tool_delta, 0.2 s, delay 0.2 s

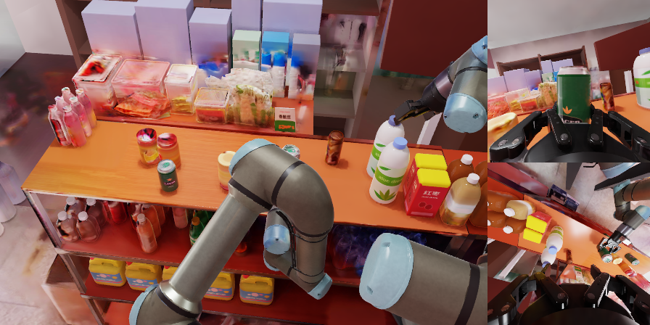R 440 679 860, -17 89 43, -95 -4 -30, 88. L 135 957 964, 15 1 99, 97 19 -15, 63. Camera 1094, 0 70 72, 100 0 0

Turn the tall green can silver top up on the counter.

L461517501485502478459
